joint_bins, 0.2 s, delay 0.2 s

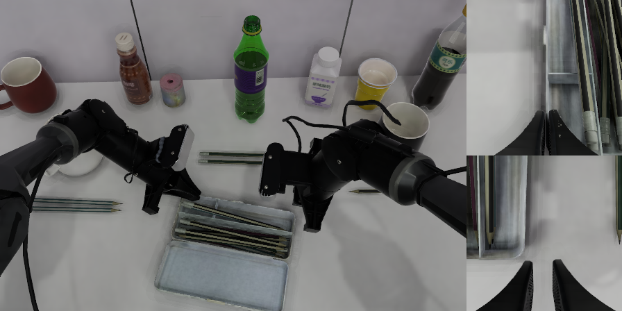R joints 28 104 -72 1 47 -55, 345 -103 65, 20 18 -96, 97 -14 18, 13. L joints -11 123 -86 -46 65 112, 372 81 28, -15 -65 -75, -98 20 2, 2. Camera 5 1 713, 55 1 -84, 0 -100 -1

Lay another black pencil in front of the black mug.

136 139 111 136 136 138 31 128 128 128 128 128 128 0
